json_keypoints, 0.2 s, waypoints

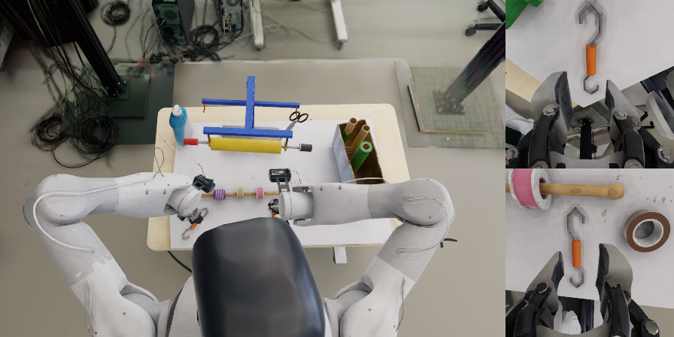R 360 -109 67, 30 13 -94, 7 -99 -11, 35. L 325 185 63, 0 -1 -100, -57 -82 1, 34. Camera 8 -3 1213, 40 -1 -92, -2 -100 1
{"right": {"points": [323.5, -124.1, 180.9, 357.8, -81.5, 70.6, 361.5, -135.8, 64.4]}, "left": {"points": [324.4, 185.8, 182.9, 309.1, 162.7, 63.1, 340.3, 207.2, 62.8]}}

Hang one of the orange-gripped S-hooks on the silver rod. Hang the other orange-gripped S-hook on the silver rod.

{"right": {"points": [335.0, -108.9, 186.5, 349.0, -76.6, 68.6, 350.5, -130.3, 66.4]}, "left": {"points": [323.5, 184.9, 183.0, 308.1, 162.2, 63.1, 339.4, 206.4, 62.9]}}
